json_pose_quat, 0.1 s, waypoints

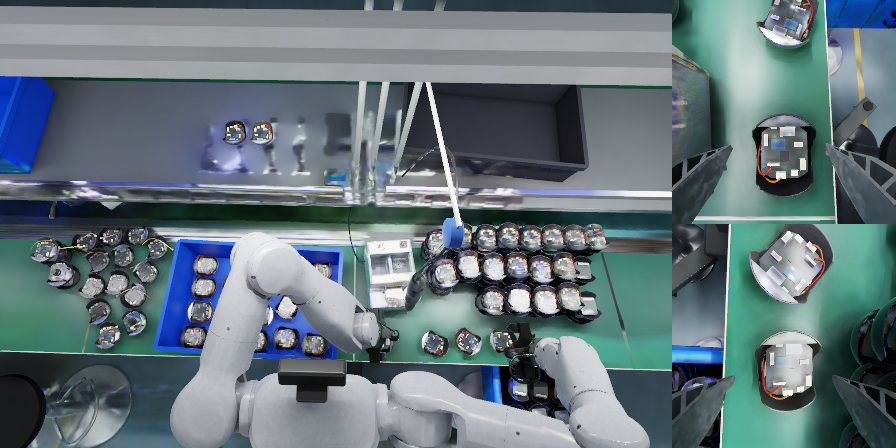R 148 -527 66, 20 15 -97, 98 7 21, 79. L 160 -162 64, 2 -35 -93, -100 -1 -1, 80. Camera 71 -45 1254, 35 2 -94, 2 -100 -1
{"right": {"position": [0.148, -0.527, 0.066], "rotation": [0.022, 0.672, 0.729, 0.123], "gripper": 0.079}, "left": {"position": [0.160, -0.162, 0.064], "rotation": [0.122, 0.698, -0.693, 0.133], "gripper": 0.080}}

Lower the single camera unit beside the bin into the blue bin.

{"right": {"rotation": [0.021, 0.673, 0.729, 0.123], "gripper": 0.080}, "left": {"position": [0.154, -0.161, 0.065], "rotation": [0.129, 0.695, -0.696, 0.128]}}
